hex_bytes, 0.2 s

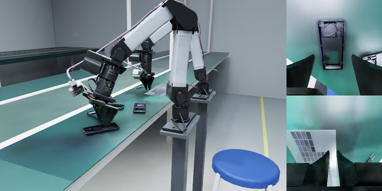R 26 318 1372, -5 99 -15, -91 2 40, 17. L -145 309 824, -37 92 -16, -42 -1 91, 81. Camera 348, 0 26 97, 100 0 0

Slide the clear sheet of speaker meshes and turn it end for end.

8027FB7FA800800800D227FE8057FF800800800139
